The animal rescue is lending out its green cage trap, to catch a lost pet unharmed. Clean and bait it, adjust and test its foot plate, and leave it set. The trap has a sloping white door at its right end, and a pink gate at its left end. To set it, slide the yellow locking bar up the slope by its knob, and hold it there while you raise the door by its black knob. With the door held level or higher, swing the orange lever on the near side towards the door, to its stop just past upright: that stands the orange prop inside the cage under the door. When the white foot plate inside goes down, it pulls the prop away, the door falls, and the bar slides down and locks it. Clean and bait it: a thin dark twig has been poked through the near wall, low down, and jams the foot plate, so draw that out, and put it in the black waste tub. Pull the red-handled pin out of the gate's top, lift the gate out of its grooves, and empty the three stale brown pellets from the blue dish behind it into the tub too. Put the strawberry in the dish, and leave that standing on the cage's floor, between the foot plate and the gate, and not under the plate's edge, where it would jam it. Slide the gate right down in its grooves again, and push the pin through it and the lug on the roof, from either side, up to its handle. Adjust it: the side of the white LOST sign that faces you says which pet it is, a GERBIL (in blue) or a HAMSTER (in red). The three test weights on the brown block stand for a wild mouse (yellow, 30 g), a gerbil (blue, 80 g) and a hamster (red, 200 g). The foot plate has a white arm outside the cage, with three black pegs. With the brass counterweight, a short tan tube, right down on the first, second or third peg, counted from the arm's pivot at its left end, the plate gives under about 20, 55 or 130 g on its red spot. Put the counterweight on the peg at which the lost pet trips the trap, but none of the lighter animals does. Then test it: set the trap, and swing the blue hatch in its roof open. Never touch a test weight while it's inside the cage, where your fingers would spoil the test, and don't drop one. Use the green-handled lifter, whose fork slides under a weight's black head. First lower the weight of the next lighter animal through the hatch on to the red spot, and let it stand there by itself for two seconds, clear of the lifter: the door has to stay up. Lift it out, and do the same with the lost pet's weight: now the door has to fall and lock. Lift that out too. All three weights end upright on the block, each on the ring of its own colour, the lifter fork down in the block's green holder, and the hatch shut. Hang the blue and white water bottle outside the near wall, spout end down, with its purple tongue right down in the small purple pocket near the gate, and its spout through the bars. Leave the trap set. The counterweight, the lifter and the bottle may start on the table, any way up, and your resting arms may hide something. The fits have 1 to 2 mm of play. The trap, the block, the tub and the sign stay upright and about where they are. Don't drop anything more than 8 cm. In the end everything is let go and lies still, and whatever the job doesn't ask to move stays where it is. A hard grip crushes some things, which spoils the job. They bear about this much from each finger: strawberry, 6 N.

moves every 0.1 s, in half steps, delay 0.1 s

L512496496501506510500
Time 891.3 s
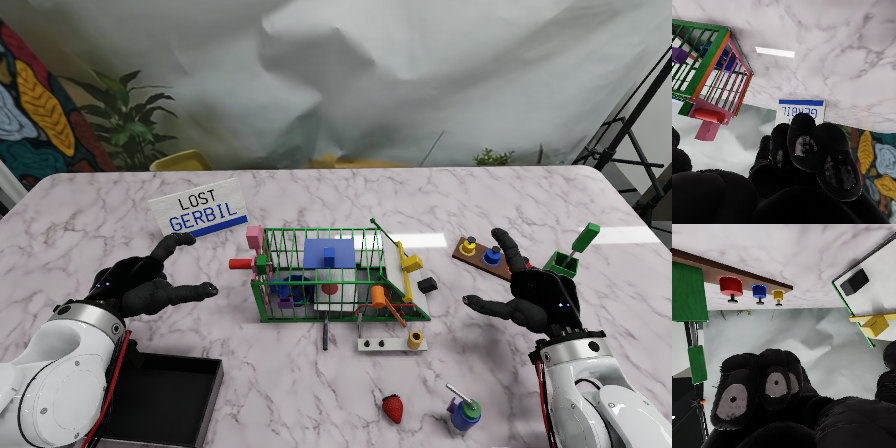C547 R572624337443552564459550423096e586586205 L442619327567564537449504586093e410585199

L525490490503514520500
L544482484504524532494
L554476482505528540494
L566474479506532542494
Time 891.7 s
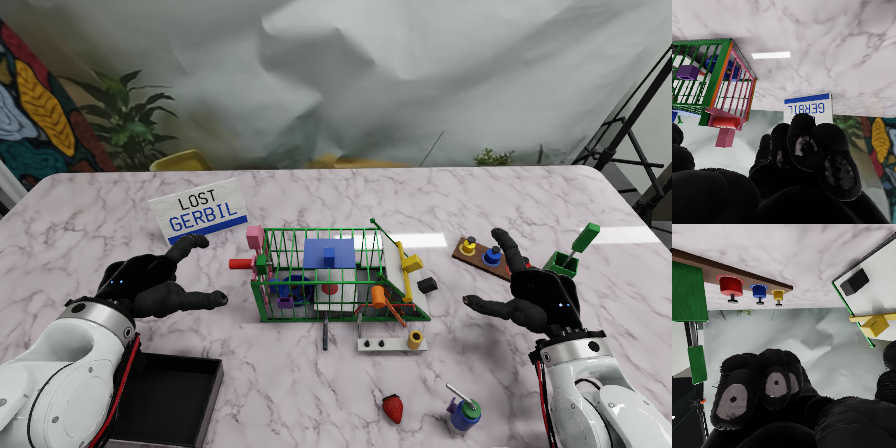C547 R572624337443552564459550423096e586586205 L447617324559574531459495591089e407584200

L571474476508534543500
L577478473508536543494
L583480470508536543495
L587482470510538541493
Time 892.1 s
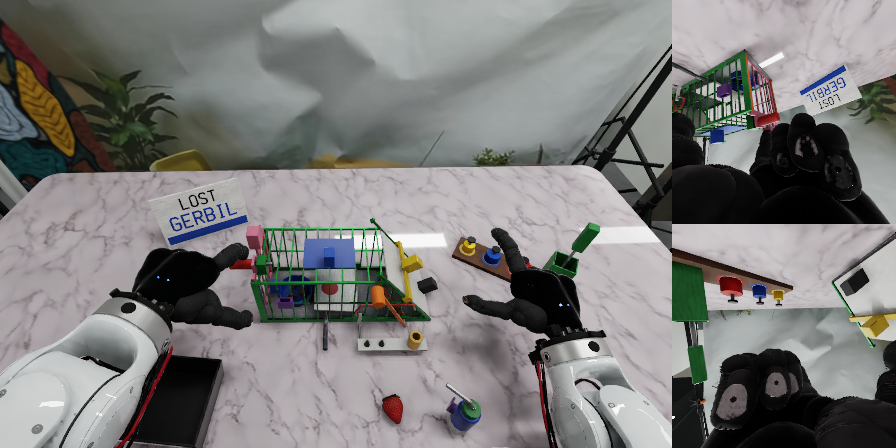C547 R572624337443552564459550423096e586586205 L461614319539589523485482597080e401581206

L593484469509538539500
L597492470510538541493
L605494471509538539495
L611498473511538537492
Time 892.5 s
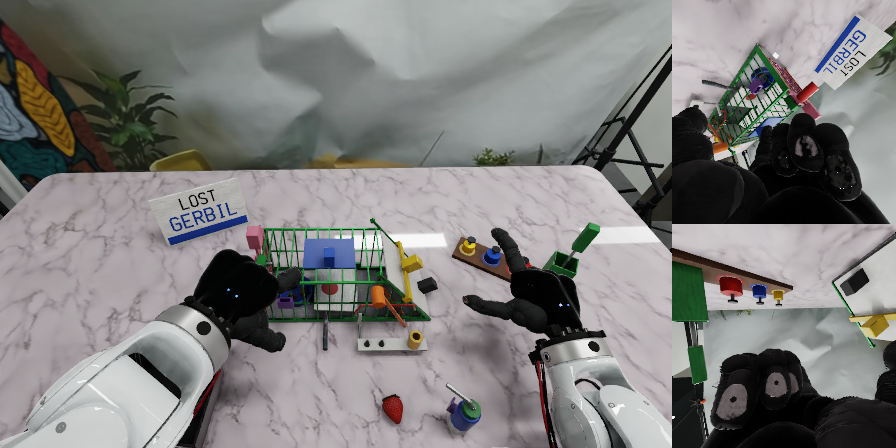C547 R572624337443552564459550423096e586586205 L478613313516596521517476596070e402581214

L614500474511538537495
L616514478511538539492
L619518484513538537494
L620528490513536537492
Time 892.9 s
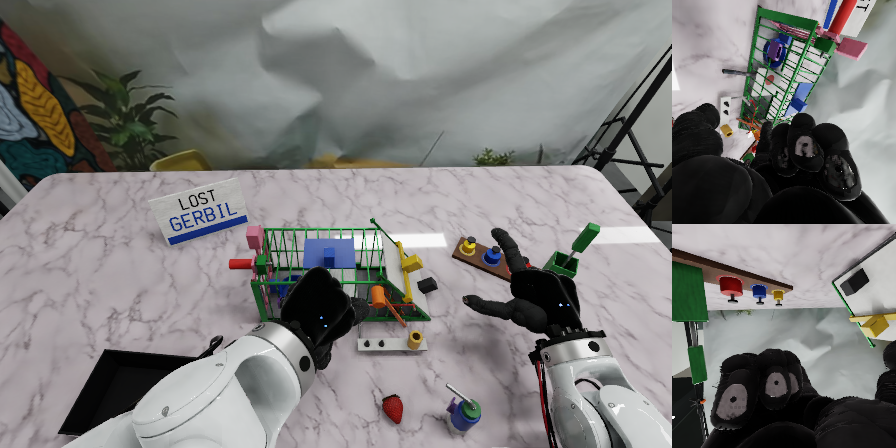C547 R572624337443552564459550423096e586586205 L499615308494596528548478585058e412586225

L619534498513536539495
L618544508516536540491
L615548516518536540494
L602550522515532536493
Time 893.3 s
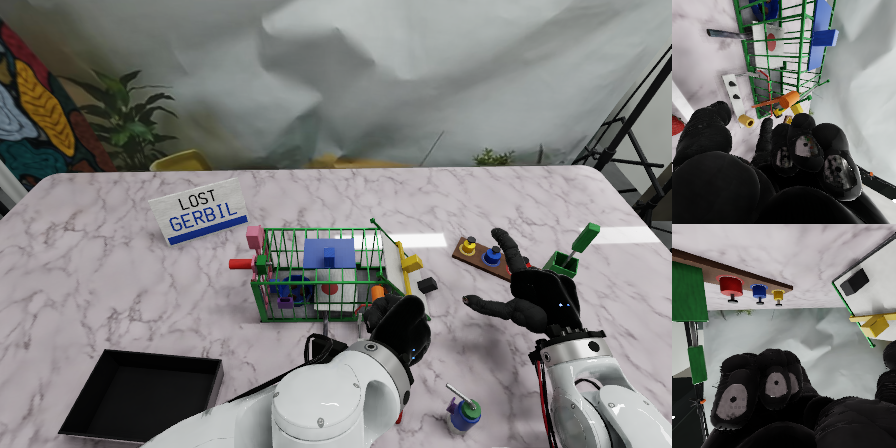C547 R572624337443552564459550423096e586586205 L521623308476588541572488568046e428587237

L591550528515528534500
L564536527513520524500
L545524518508514517500
L520510511505506507500
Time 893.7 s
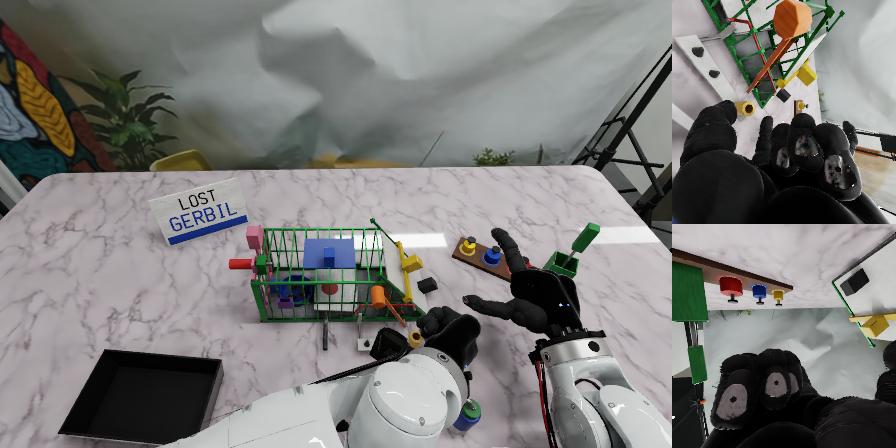C547 R572624337443552564459550423096e586586205 L536632313467578553584499554040e442585246

L508502503
hold
hold
hold
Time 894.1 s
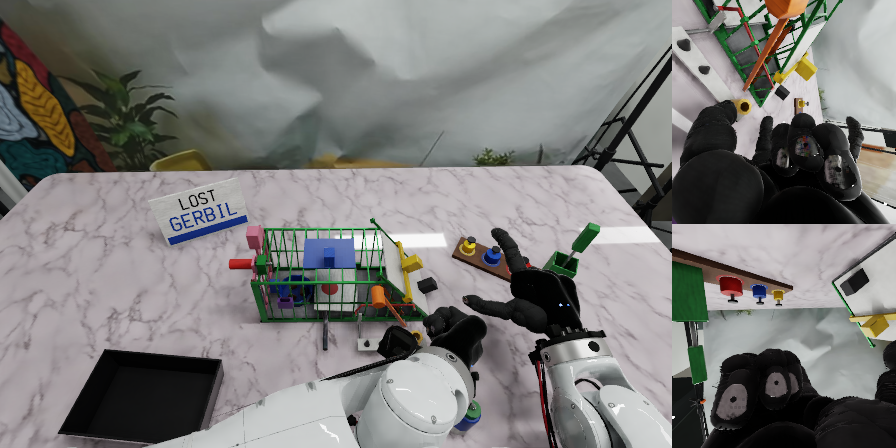C547 R572624337443552564459550423096e586586205 L538633314466576555585500553040e445584247

L498518502
L495534505498502498500
L491542509
L487542512
L491526507500500502470
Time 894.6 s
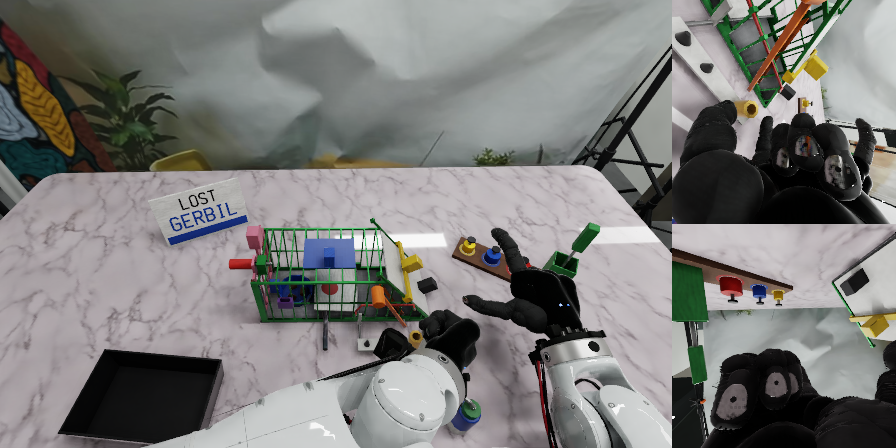C547 R572624337443552564459550423096e586586205 L537639315468577555586499552040e445584247

L496510503500500502470
L502500500500502500491
L500500500500500500492
L500500500500500500492
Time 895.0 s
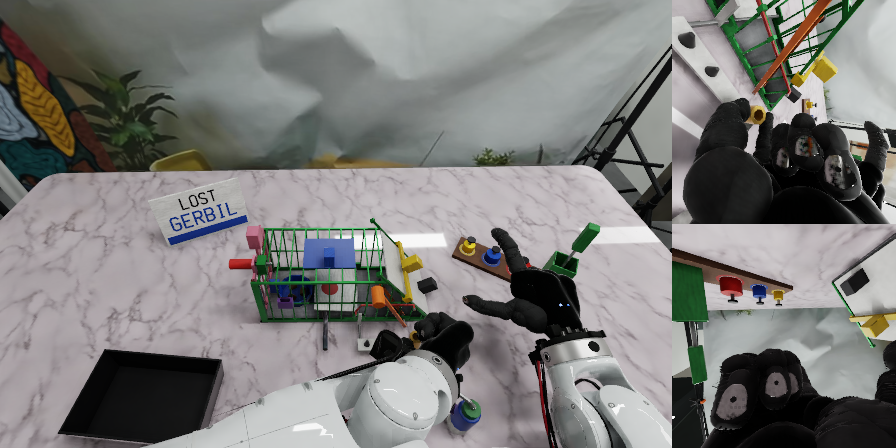C547 R572624337443552564459550423096e586586205 L537641316467577555586500552020e445584247

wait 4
L500482500
L500462500
L500448502
L501448504
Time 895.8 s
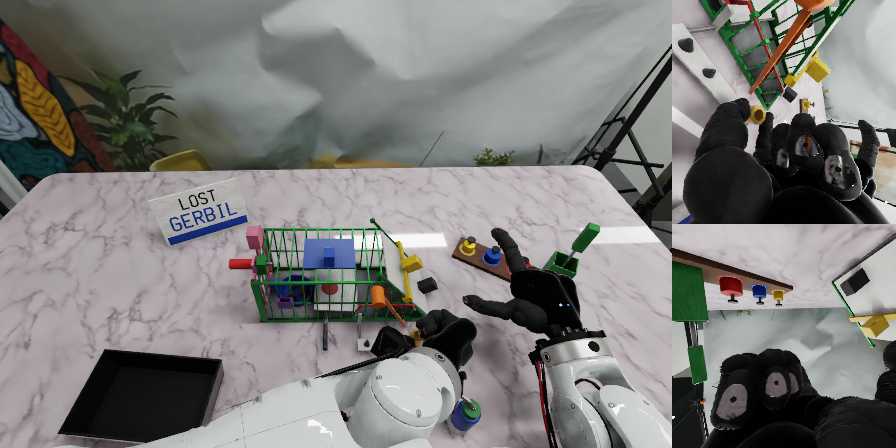C547 R572624337443552564459550423096e586586205 L537637315467577555586500551020e444584248

L488460504502496500490
L478472503502492500490
L456496502500484500490
L439514500498478500490
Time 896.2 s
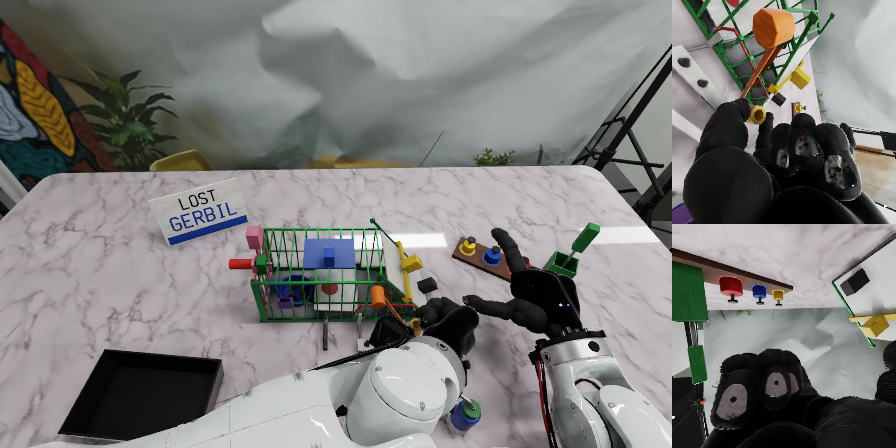C547 R572624337443552564459550423096e586586205 L534630316465576554584499555020e441584248

L437522499498478500490
L445520497498482500490
L469510498498490500490
L490504499
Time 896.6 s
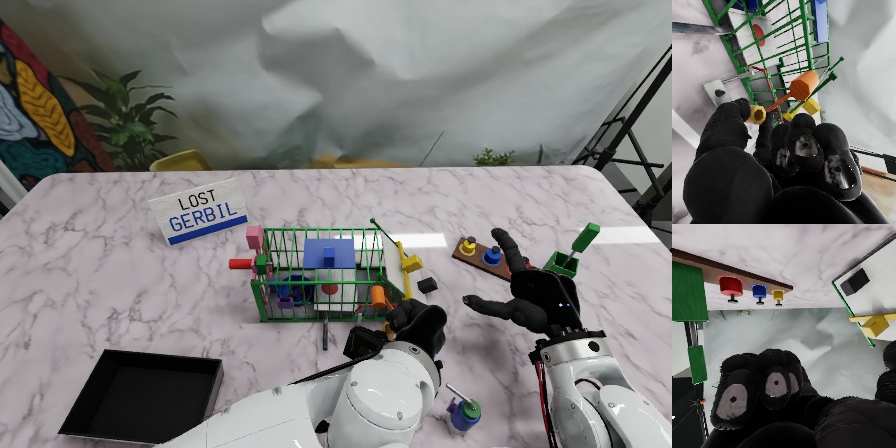C547 R572624337443552564459550423096e586586205 L523633316458577548576501565020e438586244

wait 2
L500504500
L500510500502500502490
L500514500503500504490
L502512498
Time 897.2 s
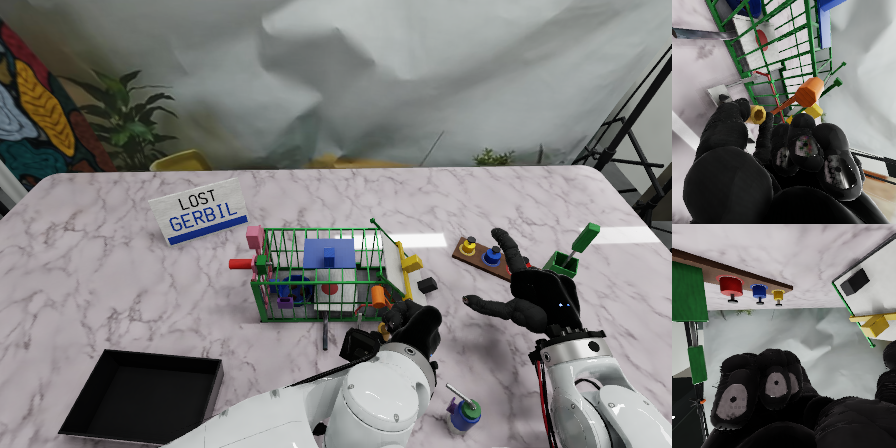C547 R572624337443552564459550423096e586586205 L522635316457576548575501566020e437586244

L502510500
L500514500
L500514498
L502514498
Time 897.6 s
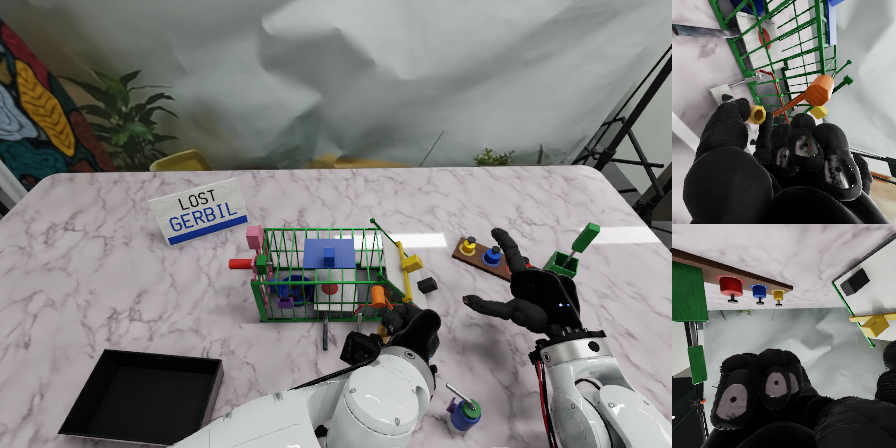C547 R572624337443552564459550423096e586586205 L522637316456576549575501566020e438586244

L502514500
L502514498
L500514498
L502516498
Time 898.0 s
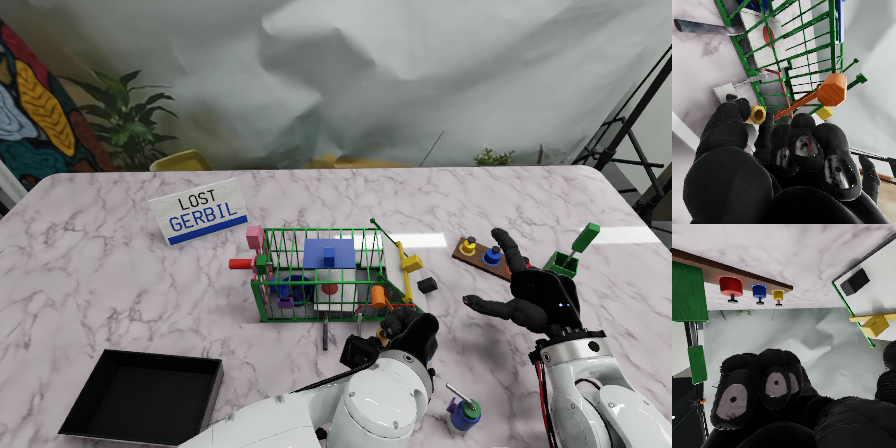C547 R572624337443552564459550423096e586586205 L522639316456576549575501566020e439587243

L502514500
L502508498
hold
hold
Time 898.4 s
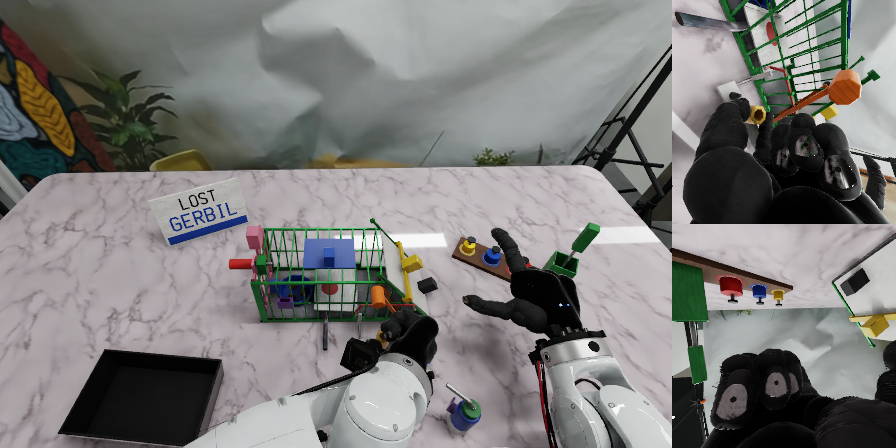C547 R572624337443552564459550423096e586586205 L522641316456576549575501566020e439587243

hold
R472490502497494505493 L500502500500500502516
R442478504493488509493 L500502500500500502516
R402462507488478514489 L502482498500500500510
R380454510484474518492 L505464493
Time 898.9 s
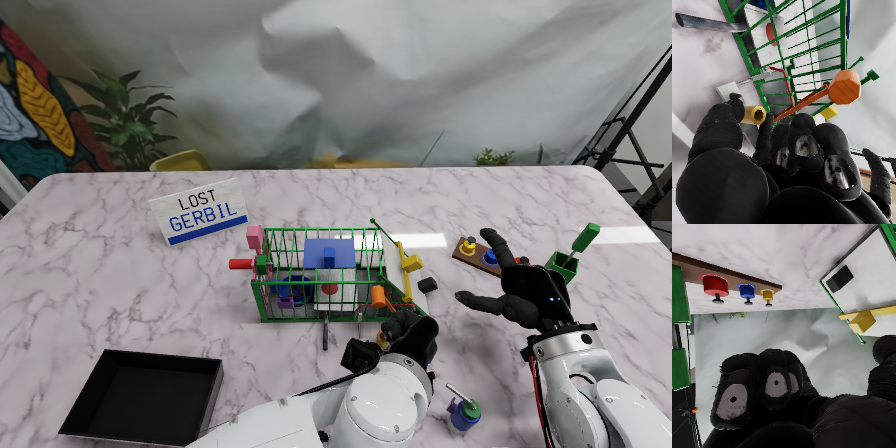C547 R564622338438552558462544419087e586586206 L522641316456575549575501566029e439587243

R368444512485472520489 L507454495
R366446512483472523493 L506456497
R364448513483472523489 L480468489494512497500
R365448515485474522493 L456478476489524495500
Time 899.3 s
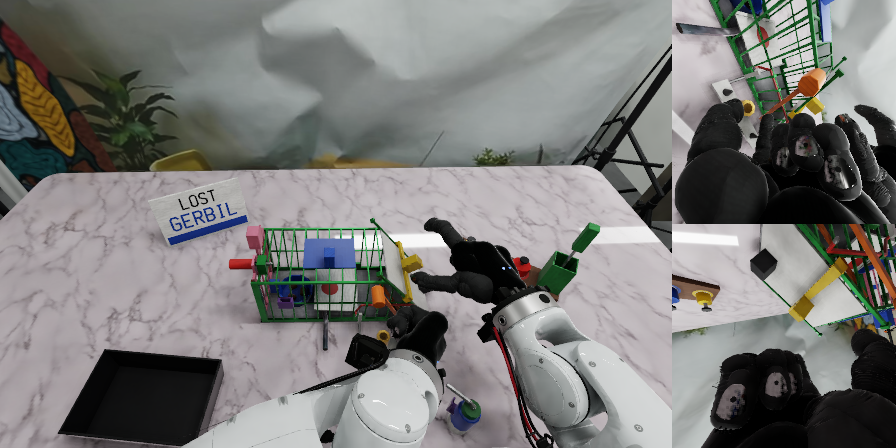C547 R539614339421549537473527408071e584587211 L524634313458576549577502564030e436586243

R363450515485474522489 L425496482485534494500
R360452513483474523493 L414506488479542493500
R360456513485476522489 L407518511479544493500
R360458511485476522493 L411526528481546493500
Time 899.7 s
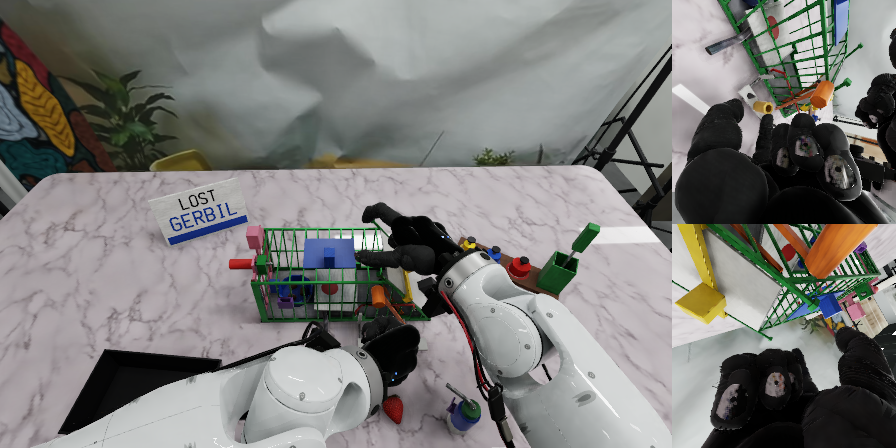C547 R513606341410539516487512402056e576589222 L514634307477586546592503540030e418580244

R368464508486478518491 L417532540481542495496
R374466509490480516494 L423532541481540497500
R404476505493486511494 L442522534486530498500
R430482504495490509500 L456514530492520499500
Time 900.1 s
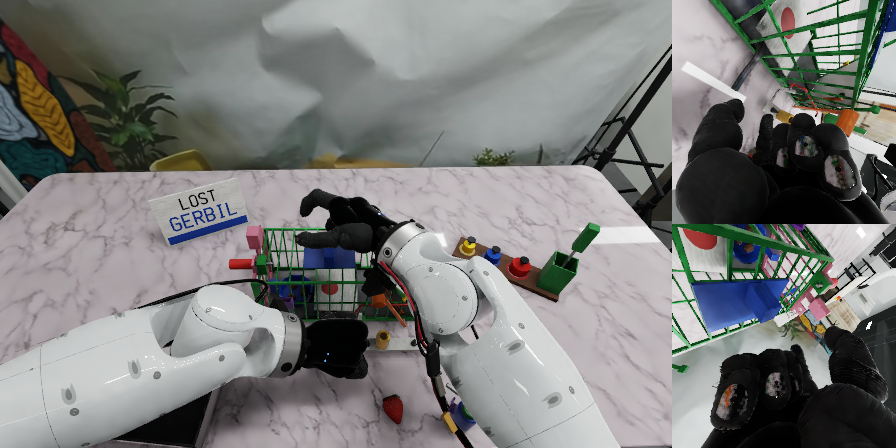C547 R488600343404529500500502400043e565589232 L501640311496593537600500508030e406570250

R466492503497496505500 L480504517496510499500
R486496500 L491502509
hold
hold
